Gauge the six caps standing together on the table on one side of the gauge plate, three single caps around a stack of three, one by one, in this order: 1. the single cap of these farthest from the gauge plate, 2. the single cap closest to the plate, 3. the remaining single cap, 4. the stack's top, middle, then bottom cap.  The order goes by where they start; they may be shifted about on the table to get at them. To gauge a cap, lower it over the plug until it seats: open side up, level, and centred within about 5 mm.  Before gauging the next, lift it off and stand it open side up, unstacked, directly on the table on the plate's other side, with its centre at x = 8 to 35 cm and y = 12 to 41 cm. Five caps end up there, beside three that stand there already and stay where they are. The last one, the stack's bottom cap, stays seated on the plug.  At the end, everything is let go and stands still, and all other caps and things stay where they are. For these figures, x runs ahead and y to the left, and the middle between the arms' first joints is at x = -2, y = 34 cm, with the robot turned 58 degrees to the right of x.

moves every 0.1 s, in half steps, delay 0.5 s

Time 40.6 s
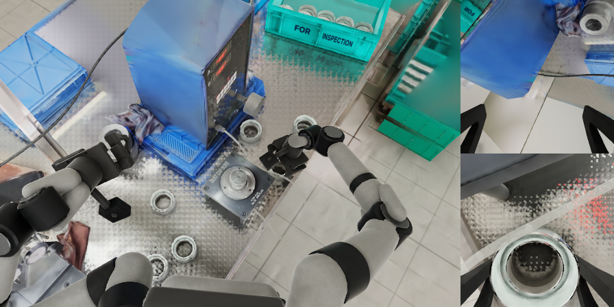C565 R539776370473595482444500583069e579691299 L442669332510562578412542478089e393700249

R489394493
R466396475e526420480
R448408458e520420480
R445412463
R449424468
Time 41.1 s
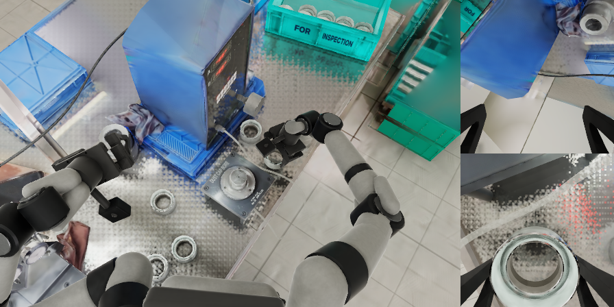C565 R536766374472594481443500582069e576689302 L442669332510562578412542478089e393700249

R457442470
R459464463
R457472462
R455480464
R461488471
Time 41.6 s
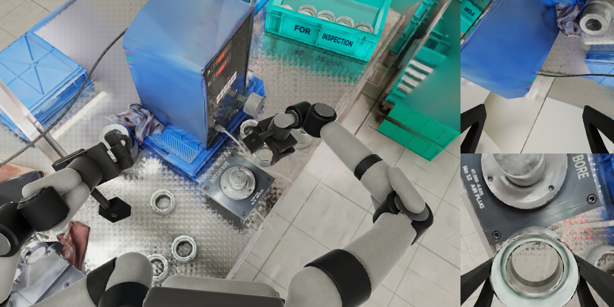C565 R525745365473594480443501582069e582674298 L442669332510562578412542478089e393700249

R472496476
R487496487
R489498491
R489500493
R487502489
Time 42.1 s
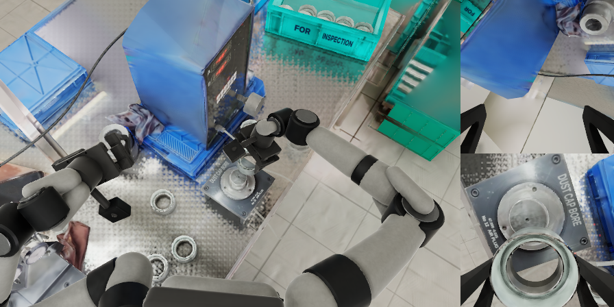C565 R513738355473594481443500582069e583668295 L442669332510562578412542478089e393700249

R489502491
R489500493
R489500493
R489500493
R492500495
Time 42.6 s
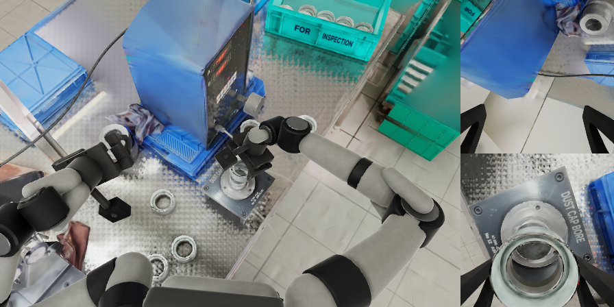C565 R509740350473594481443501582069e582668295 L442669332510562578412542478089e393700249

R494498499
R496496502
R496494504
R498494504
R498496504
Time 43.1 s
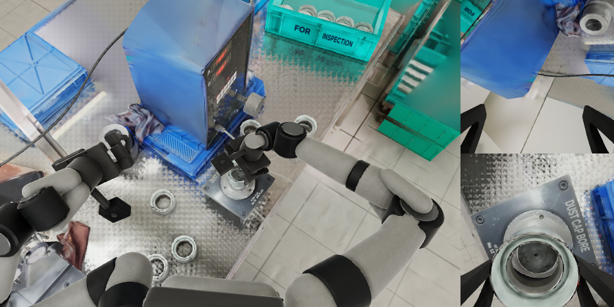C565 R507741348473594481444501583069e582668295 L442669332510562578412542478089e393700249

R498496504
R498496502
R498496502
hold
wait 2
R502508502
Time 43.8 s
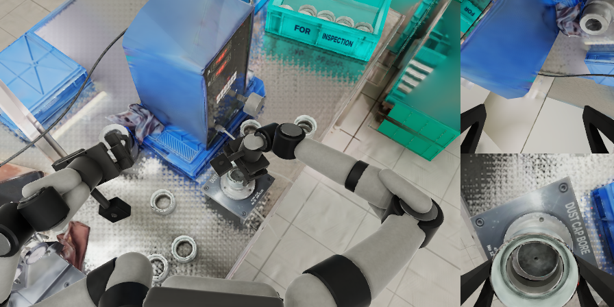C565 R506741348473594481444501583069e582668295 L442669332510562578412542478089e393700249

R502518504
R502524504
R504530500
R504532496
R502532498
R500532498
R500528498
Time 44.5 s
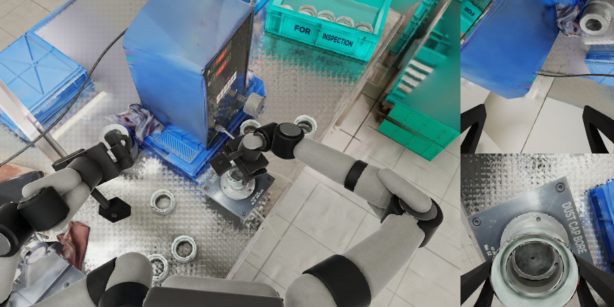C565 R506742349473595483444499583069e582668296 L442669332510562578412542478089e393700249

R500524498
R500516498
R500516500
R500518498
R502520498
